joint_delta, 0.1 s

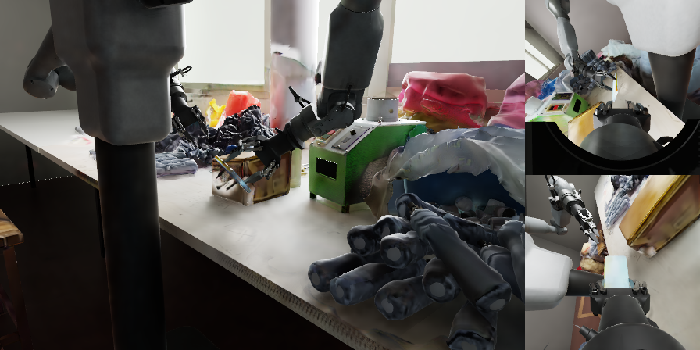R joints 40 37 -120 102 87 -20 -54, 222 -100 128, -48 69 -55, 62 -17 -77, 75. L joints 79 -34 -24 -128 -1 -11 62, 230 69 187, -2 -83 -56, -84 31 -44, 40. Camera -348 -911 361, 61 75 -24, 78 -63 0

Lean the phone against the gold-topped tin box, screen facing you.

R467539520475547484465460 L500500500500500500500499
